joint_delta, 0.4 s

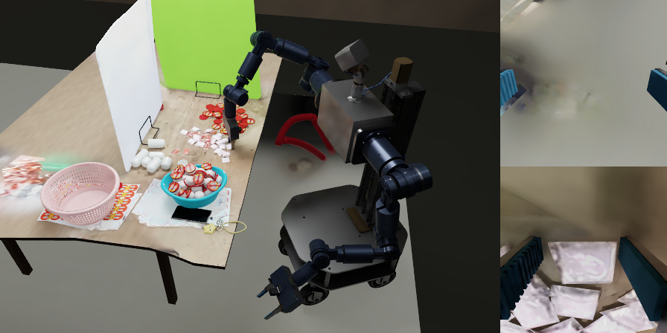R joints 24 79 109 80 145 -41 25, 504 -360 13, 0 0 -100, -1 100 0, 52. L joints -77 -91 105 -102 20 45 -22, 567 424 -198, 73 2 -69, 2 -100 -1, 92. Torso joints 416. Base. Head -51 41. Camera 847 1223 1266, -20 -73 -66, -96 27 0

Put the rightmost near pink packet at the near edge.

R490500507481499489495498 L500500500500500500500499 E500500
